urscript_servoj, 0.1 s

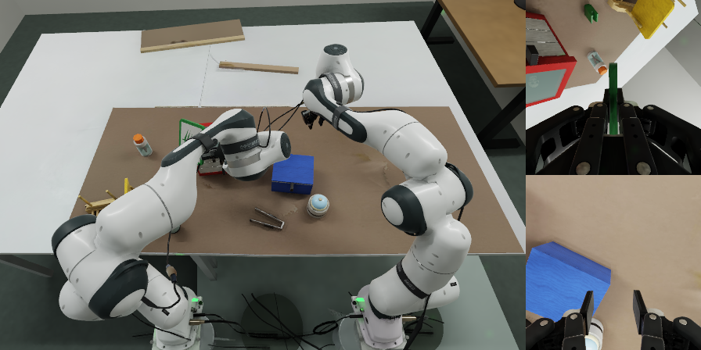R joints 7 18 13 -84 -3 102 1, 616 -156 247, 2 1 -100, 35 -94 0, 43. L joints -39 -13 -9 -121 50 81 101, 420 259 327, 30 78 -55, -59 60 54, 10. Camera -143 49 1130, 51 0 -86, 0 -100 -1
servoj([0.1272, 0.3112, 0.2312, -1.4595, -0.0579, 1.7818, 0.0120]) # right
rq_move(129) # right
servoj([-0.6763, -0.2274, -0.1640, -2.1194, 0.8675, 1.4218, 1.7675]) # left
rq_move(226) # left

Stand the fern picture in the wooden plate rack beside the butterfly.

servoj([0.1272, 0.3112, 0.2312, -1.4595, -0.0590, 1.7818, 0.0120]) # right
rq_move(128) # right
servoj([-0.5976, -0.3343, -0.0767, -2.1493, 0.7418, 1.4443, 1.5379]) # left
rq_move(254) # left
